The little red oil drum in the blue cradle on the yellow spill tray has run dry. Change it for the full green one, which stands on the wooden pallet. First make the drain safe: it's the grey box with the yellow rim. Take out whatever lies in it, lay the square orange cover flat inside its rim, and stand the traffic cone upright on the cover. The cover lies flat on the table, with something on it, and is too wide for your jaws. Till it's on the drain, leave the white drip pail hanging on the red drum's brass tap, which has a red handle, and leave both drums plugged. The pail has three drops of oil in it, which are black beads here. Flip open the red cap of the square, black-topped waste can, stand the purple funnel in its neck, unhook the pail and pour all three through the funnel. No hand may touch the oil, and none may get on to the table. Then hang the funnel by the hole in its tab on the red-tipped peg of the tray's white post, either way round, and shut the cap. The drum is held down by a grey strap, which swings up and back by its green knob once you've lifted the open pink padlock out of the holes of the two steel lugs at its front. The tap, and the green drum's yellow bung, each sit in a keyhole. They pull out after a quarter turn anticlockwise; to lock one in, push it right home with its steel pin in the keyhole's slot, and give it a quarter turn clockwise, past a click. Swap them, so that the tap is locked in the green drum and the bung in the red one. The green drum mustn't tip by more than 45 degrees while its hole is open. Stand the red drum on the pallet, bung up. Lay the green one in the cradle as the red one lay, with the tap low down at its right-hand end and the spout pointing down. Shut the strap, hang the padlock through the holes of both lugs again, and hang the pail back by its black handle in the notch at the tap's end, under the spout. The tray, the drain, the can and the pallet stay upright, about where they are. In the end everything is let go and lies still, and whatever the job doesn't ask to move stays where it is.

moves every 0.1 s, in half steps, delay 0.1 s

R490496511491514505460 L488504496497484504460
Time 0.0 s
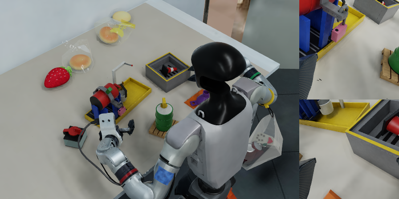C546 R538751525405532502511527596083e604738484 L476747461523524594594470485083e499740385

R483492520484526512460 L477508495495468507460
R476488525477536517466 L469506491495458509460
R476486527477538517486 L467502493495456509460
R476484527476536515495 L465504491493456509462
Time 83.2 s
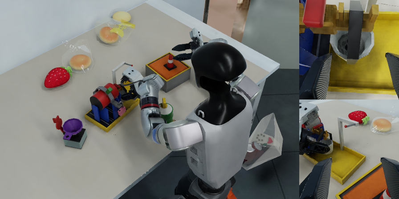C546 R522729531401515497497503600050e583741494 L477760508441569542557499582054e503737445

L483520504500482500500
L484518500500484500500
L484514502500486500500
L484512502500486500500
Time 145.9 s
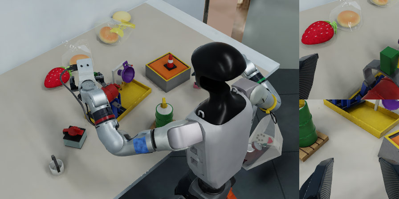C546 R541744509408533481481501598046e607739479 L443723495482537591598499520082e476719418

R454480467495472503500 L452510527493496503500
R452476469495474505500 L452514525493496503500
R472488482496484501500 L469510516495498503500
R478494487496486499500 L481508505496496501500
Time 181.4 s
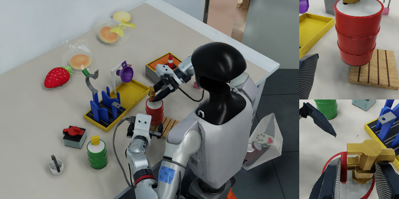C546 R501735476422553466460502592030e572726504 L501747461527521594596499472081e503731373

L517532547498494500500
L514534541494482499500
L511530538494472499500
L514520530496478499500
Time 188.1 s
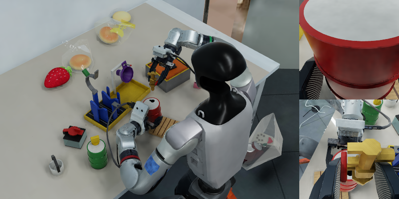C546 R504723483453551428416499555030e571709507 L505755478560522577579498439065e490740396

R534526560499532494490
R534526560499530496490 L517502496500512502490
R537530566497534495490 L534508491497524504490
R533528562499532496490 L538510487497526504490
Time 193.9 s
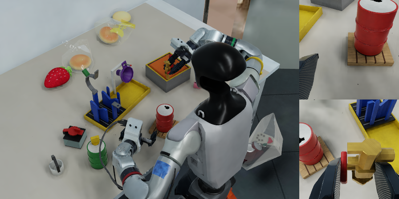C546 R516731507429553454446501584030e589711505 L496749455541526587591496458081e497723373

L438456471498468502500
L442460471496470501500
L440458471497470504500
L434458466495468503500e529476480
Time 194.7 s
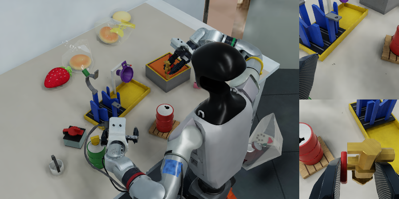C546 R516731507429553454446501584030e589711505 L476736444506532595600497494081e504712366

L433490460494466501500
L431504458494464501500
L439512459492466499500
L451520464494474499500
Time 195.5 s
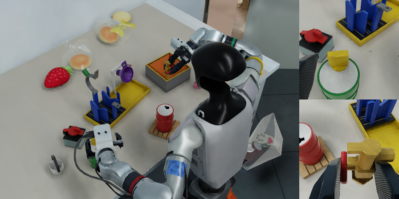C546 R516731507429553454446501584030e589711505 L461738436481536591598498521081e507711365

L479524479494488499500
L481522479496490499500
L481520481496490499500
L481520481496490499500
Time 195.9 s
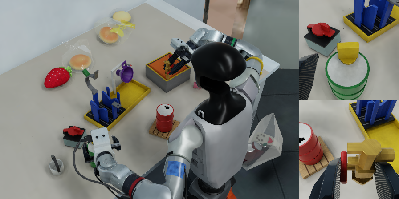C546 R516731507429553454446501584030e589711505 L459740434477536590597498526081e507712365

L483518481494490499500
L488514484496492499500
L492510487496494501500
L494510487
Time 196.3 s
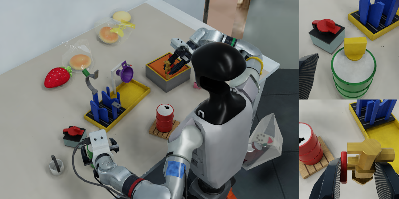C546 R516731507429553454446501584030e589711505 L458742434474537589596498528081e507713365

L494508487
L496508489
L495506491
L497504493
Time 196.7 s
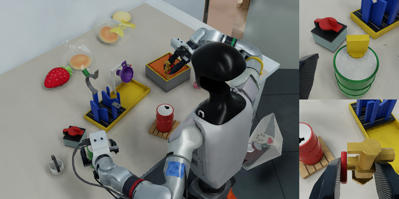C546 R516731507429553454446501584030e589711505 L457742433473537589596499529081e507713365

L497502495
hold
hold
hold
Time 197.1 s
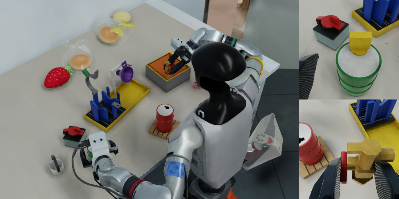C546 R516731507429553454446501584030e589711505 L457743432472538588595499530081e507713365

hold
L498508516500500500467
L496516530500500500467
L497522534498500500479
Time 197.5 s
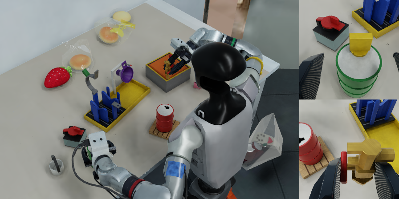C546 R516731507429553454446501584030e589711505 L456743434472537589595499530061e507713365

L498524526
L497520520
L497516518
L498514516
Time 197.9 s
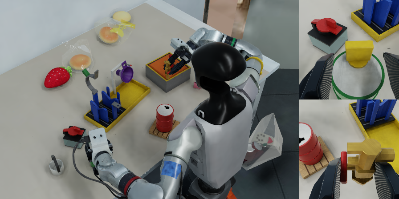C546 R516731507429553454446501584030e589711505 L456746439472538588595499530049e503715367

L498512516
L496510516
L496510514
L499510510
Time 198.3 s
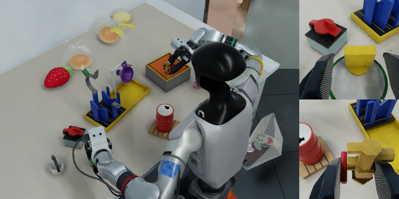C546 R516731507429553454446501584030e589711505 L455747441472538588595499530049e501716369

L501506506
L502504502
hold
hold
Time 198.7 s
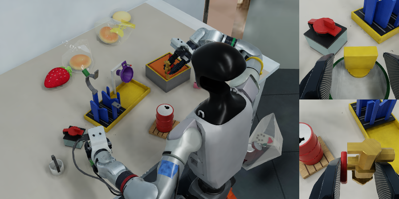C546 R516731507429553454446501584030e589711505 L455748442472538588595499531049e500717369

L500500502500500500467
L500500502500500500467
L500500502500500500480
L500500500500500500489
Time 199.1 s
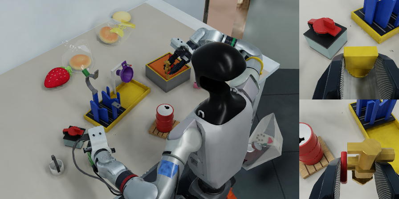C546 R516731507429553454446501584030e589711505 L455748442472539588595499531028e500717369

L500500500500500500489
L500500500500500500489
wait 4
L500478500
L500458500
L501448504
L499450506
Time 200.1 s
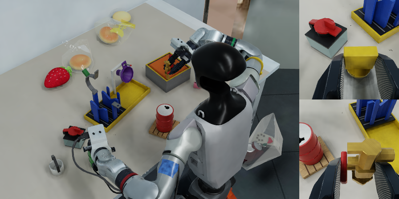C546 R516731507429553454446502584030e589711505 L455745441472540587595499531028e500714369

L501466508504502501490
L503476508
L522482531504514501490
L537484552504524501490
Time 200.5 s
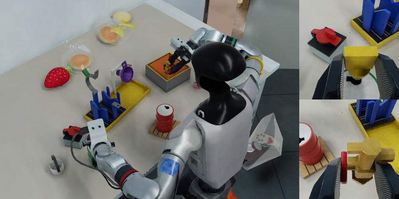C546 R516731507429553454446501584030e589711505 L455740443473540588596500529028e499712369

L549488566502530500490
L553492566500530498490
L553492566501530496490
L555494563501530496490
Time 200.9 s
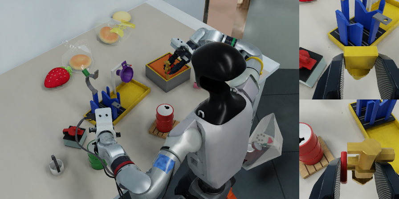C546 R516731507429553454446502584030e589711505 L464737456492539592600501508028e493710374

L558498559501530494490
L557500553501528494490
L562502546499528494490e473504530
L569502540499528496490e478514527
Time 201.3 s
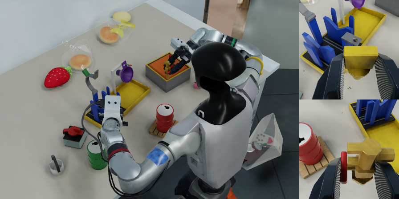C546 R516731507429553454446502584030e589711505 L473735465507538592600501492028e487708380

L574506535497528495490
L577506527497528495490
L580508522495528495490
L584504518496528497490
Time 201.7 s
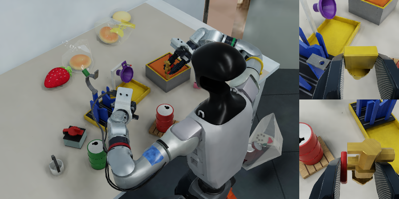C546 R516731507429553454446502584030e589711505 L486734472524537590597499474028e483710385

L559502513498520500490
L559504509498518500490
L565498510498522500490
L579492514500526498490
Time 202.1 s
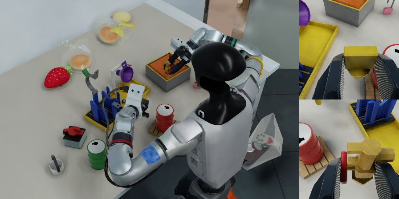C546 R516731507429553454446502584030e589711505 L497734475536538585592499461028e481713389

L559498509498518498490
L552502506496516497490
L546500505498514498490
L544498504498514498490
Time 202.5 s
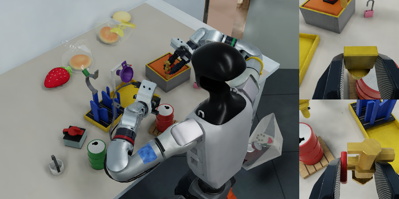C546 R516731507429553454446502584030e589711505 L507733476546539580587499451028e479716393

L538500504498512498490
L532498505500510498490
L526498504500508498490
L522498503500506498490
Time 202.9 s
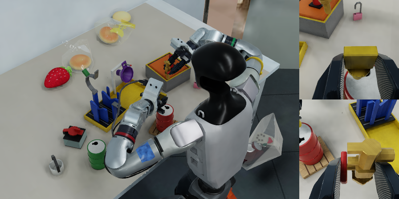C546 R516731507429553454446502584030e589711505 L513733477551539577583499445028e478718397

L522496503500506498490
L522496503500506498490
L522496503500508498490
L516498502
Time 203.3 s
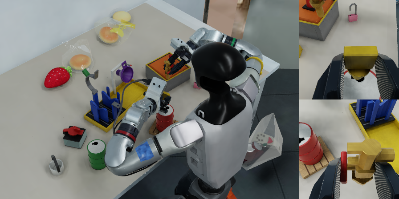C546 R516731507429553454446502584030e589711505 L516733478553539575582499442028e477718399

L510496501
L506496501
L506496503
L506496503
L506496503
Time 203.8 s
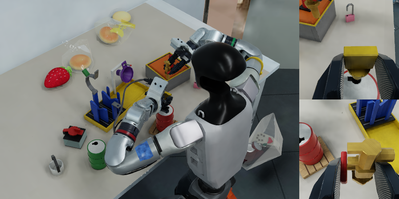C546 R516731507429553454446502584030e589711505 L518733478555539574581498441028e477719400

hold
hold
hold
hold
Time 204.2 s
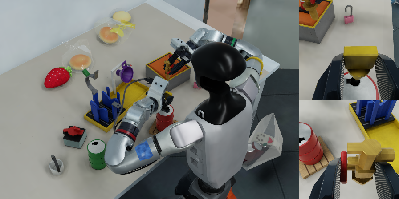C546 R516731507429553454446502584030e589711505 L518733478556538574580498441028e477719401

hold
L498516502498504502490
L498532502495510503490
L498530502497508504490
L498526502
L498524500
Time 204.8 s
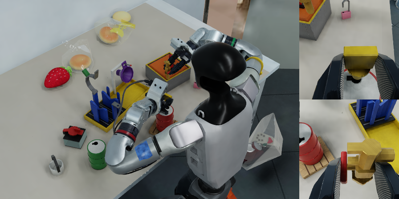C546 R516731507429553454446502584030e589711505 L518737478558540571578497438028e477721401

L498526500
L498526500
L500522500
L500518500
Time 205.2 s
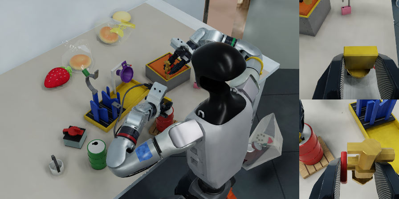C546 R516731507429553454446502584030e589711505 L518741478558540571578497438028e478723401

L500516500
L500518500
L500516500
L500510498
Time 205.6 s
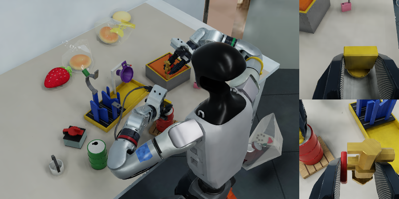C546 R516731507429553454446502584030e589711505 L518744478558540571578497438028e479725401

L502504498
L502504498
L500504498
L500504498
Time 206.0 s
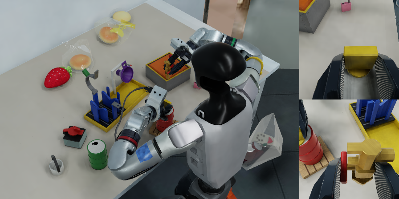C546 R516731507429553454446502584030e589711505 L518744478558539571578497437028e479725400

L500504498
L500504498
L500504498
L500504498
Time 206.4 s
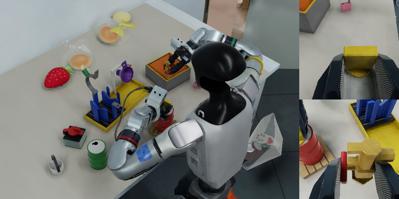C546 R516731507429553454446502584030e589711505 L518744478558539571578498437028e479725400

L500504498
hold
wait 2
L500502498498500500540
L500502498498500500540
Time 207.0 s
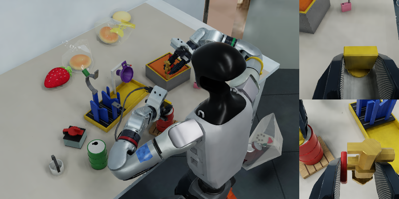C546 R516731507429553454446502584030e589711505 L518746478558541570578497437037e479725400

L502494502502500498540
L501490504504500499525
L499490504504500501512
L500494502
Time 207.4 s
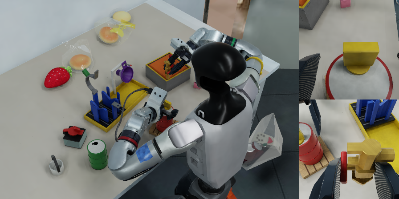C546 R516731507429553454446502584030e589711505 L518746478558541570578497437079e479725400

L500494502
L500496502
hold
hold
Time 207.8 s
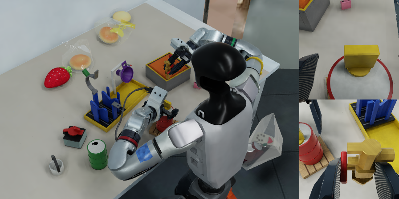C546 R516731507429553454446502584030e589711505 L518745478558541571578498437081e479724399

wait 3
L481476475
L461454450
L464424454502494498500
L483402475509490495500
L490418484509486493500
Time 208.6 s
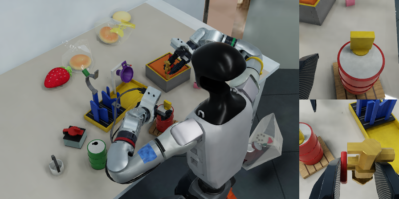C546 R516731507429553454446502584030e589711505 L512737471555542572580499440081e480715391

L481446481507484495500
L462476470509482495500
L449490460510480497500
L450484468516484504500
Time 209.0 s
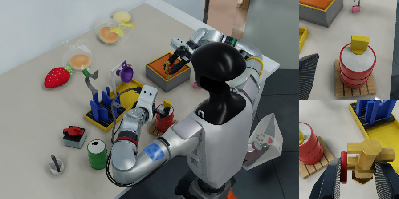C546 R516731507429553454446502584030e589711505 L508733465549540578586492450081e484705383

L441478473520484513500
L437498462512484512500
L431518447505480507500
L447516460501484506500
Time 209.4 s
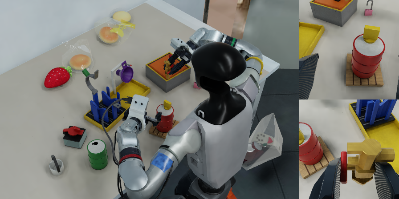C546 R516731507429553454446502584030e589711505 L497732457538532587592498461081e494711373

L449518460501486504500
L446520454502484502500
L435526444502478500500
L452520457502484500500
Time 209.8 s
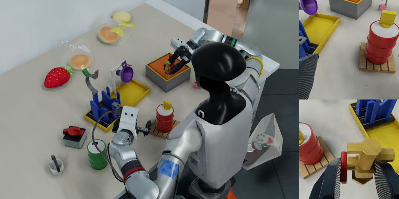C546 R516731507429553454446502584030e589711505 L488734450529530591595499470081e501716368

L452520457502484500500
L448522452502482498500
L438528440502478498500
L454522455500484500500
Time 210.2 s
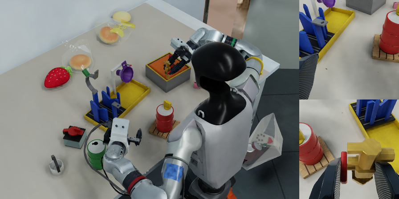C546 R516731507429553454446502584030e589711505 L481737444521528594598500478081e505718367

L452524453500484500500
L449526448500484498500
L438528438501478496500
L456526453499484496500
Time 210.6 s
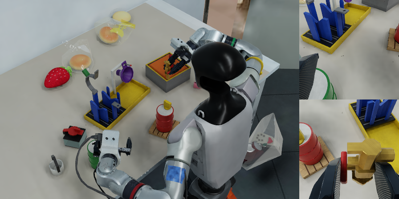C546 R516731507429553454446502584030e589711505 L470740435510525596599501490081e508722367

L458530453501484496500
L455536451501482496500
L450542444501478496500
L464536454499484496500
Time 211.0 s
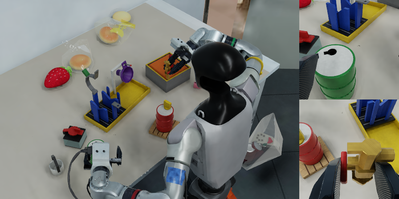C546 R516731507429553454446502584030e589711505 L463743429501522597600501499081e508725368

L478542469499486496500
L491548480499488496500
L496550485499490496500
L498544486496492497500
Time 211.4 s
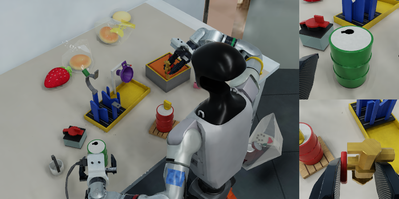C546 R516731507429553454446502584030e589711505 L459749425493520598600500507081e508729369

L498538488496494497500
L500532488496494497500
L501530490497496495500
L501528490497496495500
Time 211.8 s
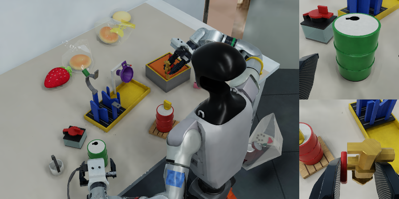C546 R516731507429553454446502584030e589711505 L458754424489520597599500511081e509732371

L501528490497496495500
L503526490
L503522490
L505516493e508508503
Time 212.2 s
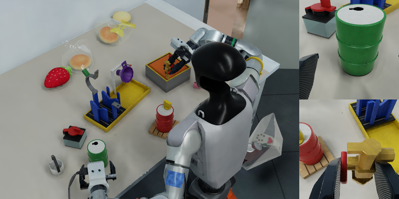C546 R516731507429553454446502584030e589711505 L457756423487520597599499513081e509733372

L505512493e508506501
L505508493
L505506493
L505506495
